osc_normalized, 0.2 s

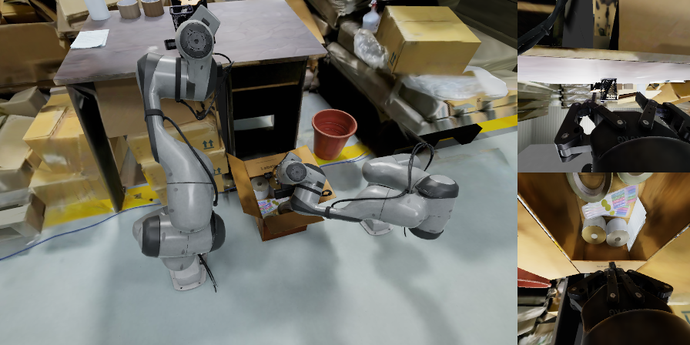R 174 0 254, 65 -1 -76, 0 100 -1, 1. L 330 265 823, 92 2 -38, -2 100 0, 88. Camera -572 286 1195, 62 -18 -76, -27 -96 0

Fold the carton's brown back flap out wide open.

[0.044, 0.014, -0.205, 0.000, 0.000, 0.000, 0.97, 0.279, 0.010, -0.017, 0.000, 0.000, 0.000, -1.00]
